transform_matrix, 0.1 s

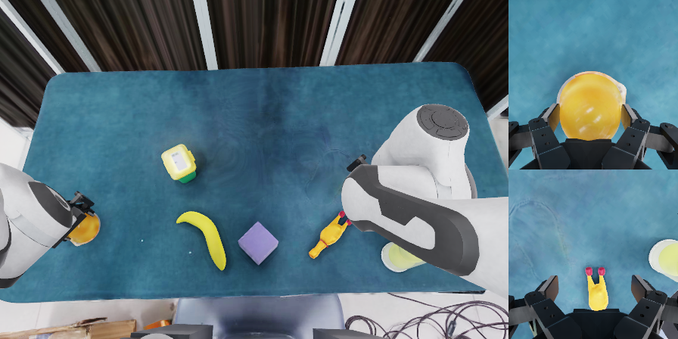R 382 -232 135, 0 0 -100, -76 -65 0, 85. L 320 492 28, 0 0 -100, -81 59 0, 71. Camera 135 20 860, 39 2 -92, 3 -100 -1
right matrix: 0.655 -0.756 0.000 0.382 -0.756 -0.655 0.004 -0.232 -0.003 -0.003 -1.000 0.135; gripper: 0.085
left matrix: -0.593 -0.805 -0.002 0.320 -0.805 0.593 0.002 0.492 0.000 0.003 -1.000 0.028; gripper: 0.071

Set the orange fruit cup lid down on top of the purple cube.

right matrix: 0.656 -0.755 -0.001 0.383 -0.755 -0.656 0.003 -0.232 -0.003 -0.002 -1.000 0.135
left matrix: -0.590 -0.807 -0.001 0.320 -0.807 0.590 0.000 0.469 0.000 0.001 -1.000 0.060; gripper: 0.031
